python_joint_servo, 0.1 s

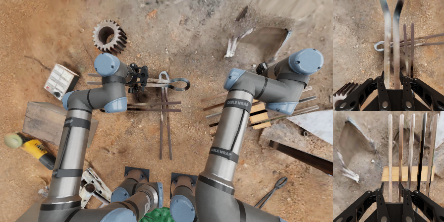R joints -106 -122 -79 -70 90 52, 624 -476 158, 0 0 -100, -94 -35 0, 48. L joints -80 -106 -96 -68 90 101, 597 116 196, 0 0 -100, -100 2 0, 47. Camera 464 -166 956, -1 16 -99, 6 -98 -16
right.servo_j([-1.858, -2.123, -1.371, -1.218, 1.573, 0.913])
right.gripper.move(0.048)
left.servo_j([-1.402, -1.852, -1.675, -1.178, 1.575, 1.754])
left.gripper.move(0.047)

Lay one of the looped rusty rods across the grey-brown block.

left.servo_j([-1.252, -1.897, -1.618, -1.197, 1.572, 1.723])
left.gripper.move(0.007)
